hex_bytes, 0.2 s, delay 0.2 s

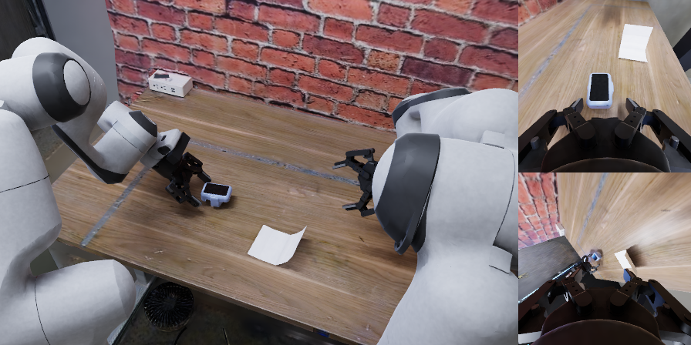R 186 778 742, -70 61 36, 24 68 -69, 85. L -154 940 876, 68 72 -16, -20 -2 -98, 85. Camera 981, 0 70 71, 100 0 0

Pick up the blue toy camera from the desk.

7FB7FA8077FD7FA809010800800800800800800016
